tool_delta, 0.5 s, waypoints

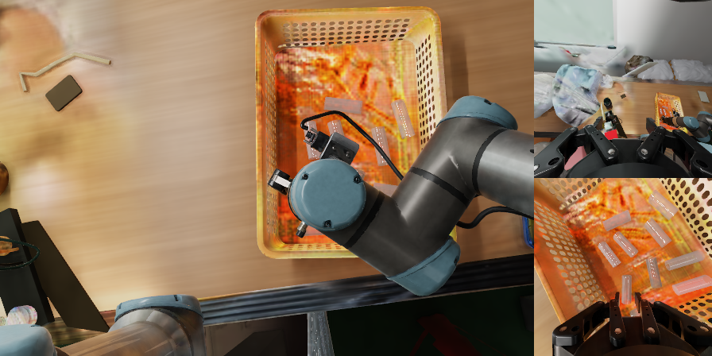R -62 869 95, -14 99 8, 86 16 -48, 34. L -505 199 -36, -3 88 47, 99 -4 14, 88. Camera 906, -15 98 15, 99 15 0

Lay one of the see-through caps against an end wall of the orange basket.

R500500519500500500466
